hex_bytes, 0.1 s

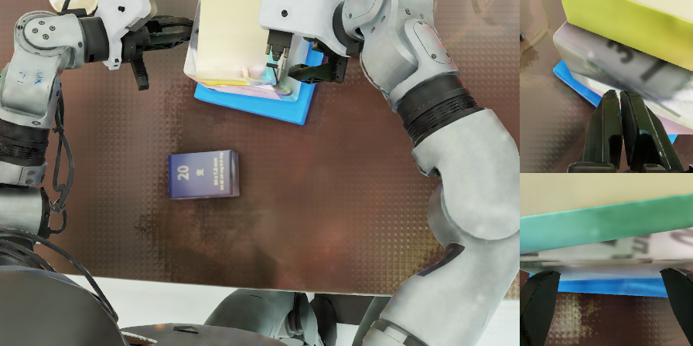R -152 642 221, -67 73 15, 23 1 97, 70. L -287 638 245, 71 66 24, 35 -3 -94, 3. Camera 721, -30 95 11, 95 30 0

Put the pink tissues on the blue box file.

7F780580F7FD80080927A7F77FA808800800800F41
